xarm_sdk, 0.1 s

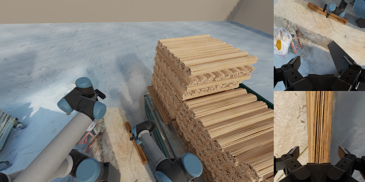R 452 35 114, 0 0 -100, 42 -91 0, 85. L 332 299 1043, -2 2 -100, -68 -74 0, 85. Camera -94 27 1697, 69 -3 -72, -5 -100 0
right.set_servo_cartesian([452.2, 34.5, 113.9, -179.8, 0.0, 25.1])
right.set_gripper_position(845)
left.set_servo_cartesian([331.8, 298.8, 1042.7, -179.9, 1.4, -42.6])
left.set_gripper_position(850)

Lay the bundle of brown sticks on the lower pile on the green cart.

right.set_servo_cartesian([452.7, 32.3, 64.7, -179.9, 0.1, 25.1])
right.set_gripper_position(847)
